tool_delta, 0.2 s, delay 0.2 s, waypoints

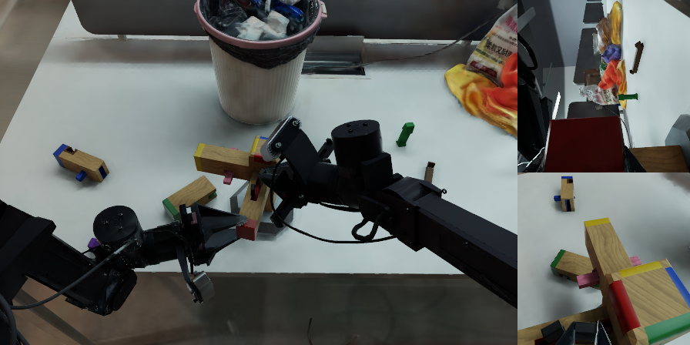R 24 531 375, -73 50 46, 55 2 84, 12. L -23 583 309, 97 0 25, 0 100 0, 44. Camera 716, 2 81 58, 100 -2 0

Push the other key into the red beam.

R498500501500501501488 L500500500500500500486
